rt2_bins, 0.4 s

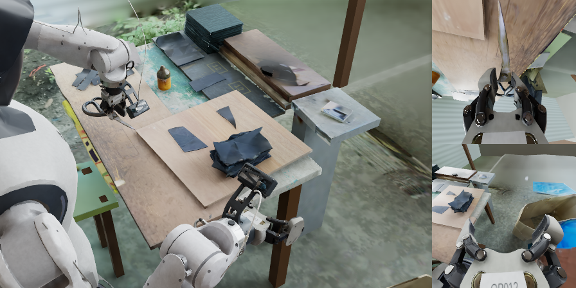R 461 -341 291, 93 26 -27, 27 -96 1, 126. L 361 399 73, -4 13 -99, -95 -32 0, 28. Camera 25 -836 1035, 38 65 -66, 86 -50 0

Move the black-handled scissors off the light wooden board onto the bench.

0 128 128 128 128 128 128 0 133 142 127 128 128 150 255
